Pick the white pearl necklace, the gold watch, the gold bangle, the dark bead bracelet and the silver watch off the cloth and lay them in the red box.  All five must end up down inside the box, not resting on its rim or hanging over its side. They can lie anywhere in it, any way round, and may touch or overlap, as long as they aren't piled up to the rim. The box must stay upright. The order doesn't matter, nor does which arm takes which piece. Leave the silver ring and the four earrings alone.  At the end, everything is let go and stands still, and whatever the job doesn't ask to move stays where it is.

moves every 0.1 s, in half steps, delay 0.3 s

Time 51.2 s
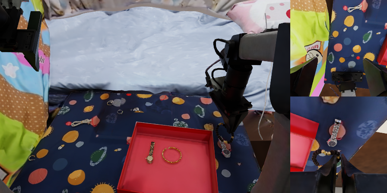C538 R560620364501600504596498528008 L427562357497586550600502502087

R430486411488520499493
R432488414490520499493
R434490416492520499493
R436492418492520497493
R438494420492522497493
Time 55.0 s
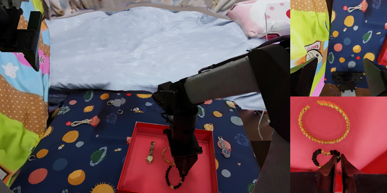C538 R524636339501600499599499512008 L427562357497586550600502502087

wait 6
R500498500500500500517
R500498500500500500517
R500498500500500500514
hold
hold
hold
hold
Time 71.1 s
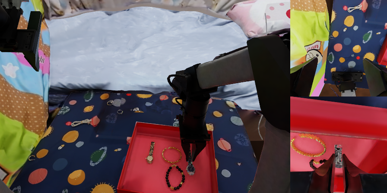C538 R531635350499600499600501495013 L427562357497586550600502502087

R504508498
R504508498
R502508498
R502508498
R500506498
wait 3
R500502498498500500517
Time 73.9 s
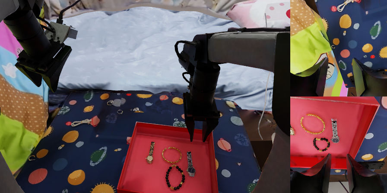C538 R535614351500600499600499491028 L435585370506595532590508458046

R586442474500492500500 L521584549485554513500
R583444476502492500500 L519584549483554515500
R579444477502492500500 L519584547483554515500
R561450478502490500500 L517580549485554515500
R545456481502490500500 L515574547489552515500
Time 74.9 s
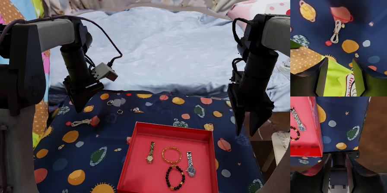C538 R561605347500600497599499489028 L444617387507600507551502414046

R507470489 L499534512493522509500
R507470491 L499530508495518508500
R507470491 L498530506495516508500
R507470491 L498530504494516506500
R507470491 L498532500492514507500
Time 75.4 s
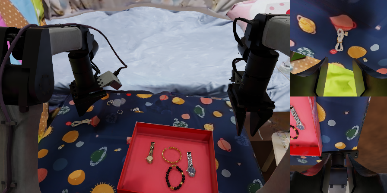C538 R561604347500600497600499491028 L445623390504600503538501407046

R507470491 L498536496490514507500
R505474492 L498538494490514507500
R503482492 L497536492490512507500
R502492494 L497530488490510507500
L497528486488508507500
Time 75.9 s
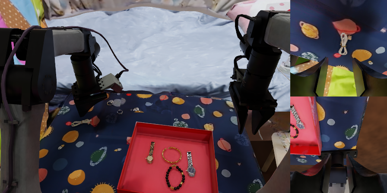C538 R562602347500600498600499491028 L445626392503600504533502405046

L497526486488506507500
L497526484488506507500
L497524486488506507500
L497522486490506507500
L497522486490506507500
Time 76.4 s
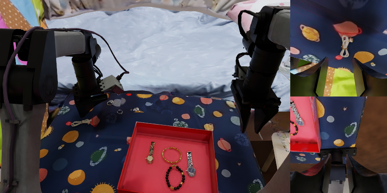C538 R562600345500600499600499492028 L445627392503600504530503405046

L497520486490506507500
L497520484490506505500
L497520484490506505500
L497520484490506505500
L497520484490504505500
L497520484488504505500
L497518486490504505500
L497516486490504505500
L497514488492504505500
L497514488492504505500
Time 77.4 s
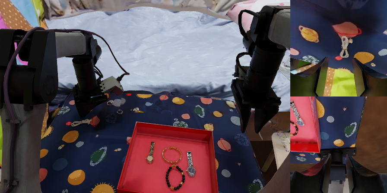C538 R562600346501600499600499492028 L445628392503600503530502405046

L497514488492504505500
L497514488492504505500
L497514488492504505500
L497514488492502505500
L497510488492502503500
L497506490
L497500490
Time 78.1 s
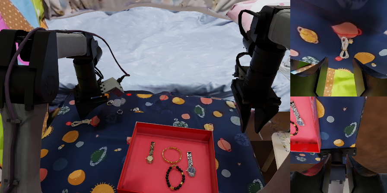C538 R562600346501600499600499492028 L445629392501600502529502404046

L499500490
L499500490
L497500490
L497506490
L497512488
L497516488496498500500
L497518492
L498516498502496500500
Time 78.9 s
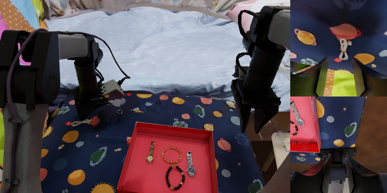C538 R562600346500600498600499492028 L445630391501600500528500404046

L498514502
L498514504
L498514506
L498514506
L498514504
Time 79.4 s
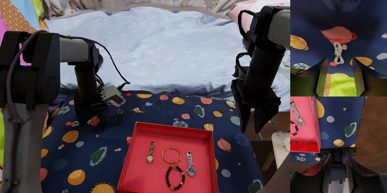C538 R562600346500600498600499492028 L444634389500600498528498404046

L498516504
L498518504
L498520504
L498520504
L498520502
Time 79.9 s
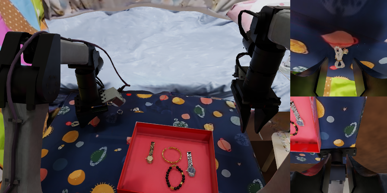C538 R562600346500600498600499492028 L444636389501600499528499404046

L500500500500500500500
hold
L500498502
L502496500
L502494500
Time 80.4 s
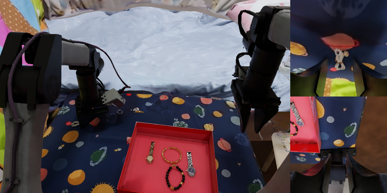C538 R562600346500600499600499492028 L444637389500600499527499404046

L502496500
L500496500500500500460
L502496500500500500460
L502496500500500500473
L500496500500500498489
L500496500500500498489
L500496500500500500489
L500496500
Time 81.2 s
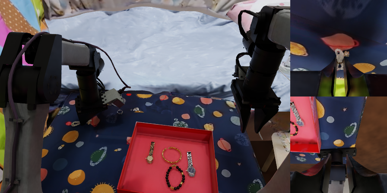C538 R562600346501600499600499492028 L445637389499600499527499404012

L500496500
L500496500
L500496500
L500496500
L500496500
L500496500
L500496500
L500496500
L500496500
L500496500
L500496500
L500496500
L500496500
L500496500
L500496502
L500496502
L500496502
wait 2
L502460502
L502422500
L513404491
L522402474
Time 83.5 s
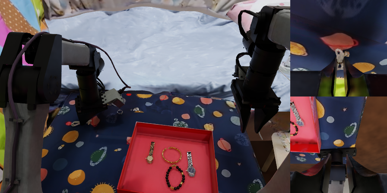C538 R562600346501600499600499492028 L445637389499600498527499404012

L539418449
L550426438
L558444434504494498490
L559464424502492498490
L557480424500492498490
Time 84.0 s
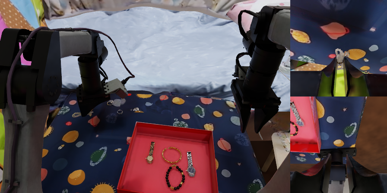C538 R562600346501600499600499492028 L449624387499600498525498403012

L559484428500492498490
L561482432504490498490
L560482436504490498490
L562482436506490496490
L560482438506490496490
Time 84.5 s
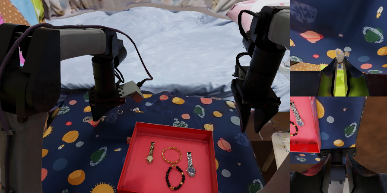C538 R562600346501600499600499492028 L462619374499600497523497403012

L560484438506490496490
L562484438506488496490
L562486438506488496490
L560486436506488496490
L558486436504488496490
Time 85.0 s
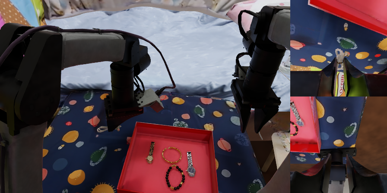C538 R562600346501600499600499492028 L476617362498600497523498403012

L558486436504488496490
L556486436504488496490
L554494436504488496490
L554500436504488496490
L544522445502488496490
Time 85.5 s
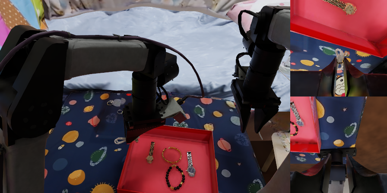C538 R562600346501600499600499492028 L490616350498600498523499403012

L537546455502488494490
L522542476504488494490
L518550495505490492490
L518552505505492490490
L514560505503494492490
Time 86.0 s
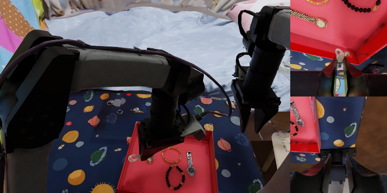C538 R562600346501600499600499492028 L498619338496600497524498403012

L514558503504496494490
L514554503504496494490
L512548503502496494490
L510540503502496494490
L508538503502496496490
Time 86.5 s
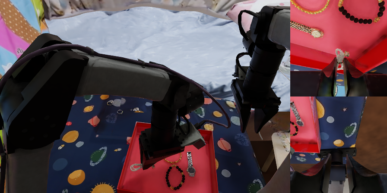C538 R562600346501600499600499492028 L499627337498600499526499404012

L506538502
L506540500
L504540500
L504534500
L504526500
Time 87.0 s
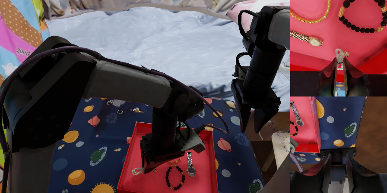C538 R562600346501600499600499492028 L500631338499600499526500404012

L504522500
L502520498
L502520498
L502520498
L502520498
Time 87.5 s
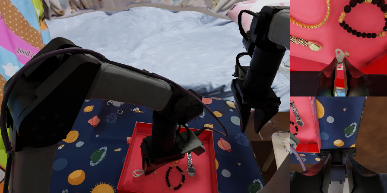C538 R562600346501600499600499492028 L501633338499600500527500404012

L502520498
L502520498
L502520498
L500516496
L502510498
L502504500
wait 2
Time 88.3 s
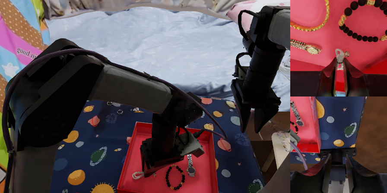C538 R562600346501600499600499492028 L500635338499600499528500404012

hold
hold
L500500498500500498517
L502500498500500498517
L502498500500500498514
L502496502
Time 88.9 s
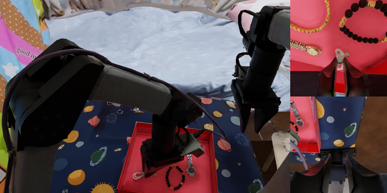C538 R562600346501600499600499492028 L501636338499600500528500404012

L502496502
L502496500
L502460502
L502424500
L500396500
L500378500
L483374487
L468378474
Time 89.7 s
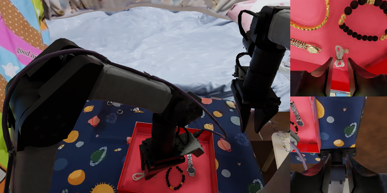C538 R562600346501600499600499492028 L501633338499600499528500404027

L453398463
L451418459
L455436461
L459450465
L460466467
